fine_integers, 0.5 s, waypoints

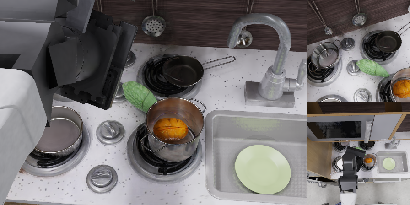R 329 -10 198, 71 -11 -69, -28 -95 -13, 48. Camera -5 -118 607, 60 4 -80, 7 -100 0
32946,-953,19781,-28429,4817,-12245,4811

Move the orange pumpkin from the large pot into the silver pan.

33409,-5001,14960,-25723,15910,-9913,4849
